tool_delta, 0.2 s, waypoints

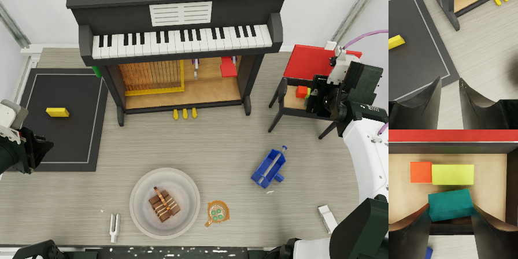R 359 658 402, 10 68 73, 99 0 -13, 51. L -334 579 244, 35 50 79, 91 0 -41, 26. Camera 826, 1 90 43, 100 -2 0

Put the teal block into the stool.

R499500499499500500507 L500500500500499500501
